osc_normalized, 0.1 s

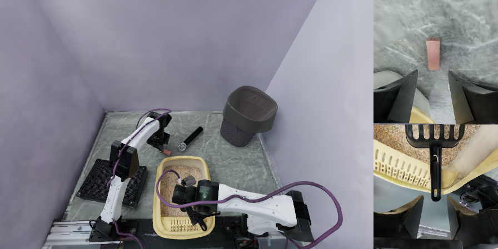R 38 -76 154, 6 4 -100, 46 -89 -1, 44. L 414 106 68, 4 14 -99, 92 -38 -2, 54. Camera -50 -2 858, 63 -4 -78, -3 -100 3

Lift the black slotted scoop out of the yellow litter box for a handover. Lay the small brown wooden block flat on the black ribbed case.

[0.000, 0.000, 0.000, 0.000, 0.000, 0.000, 0.02, 0.001, -0.001, 0.003, 0.000, 0.000, 0.000, -0.22]
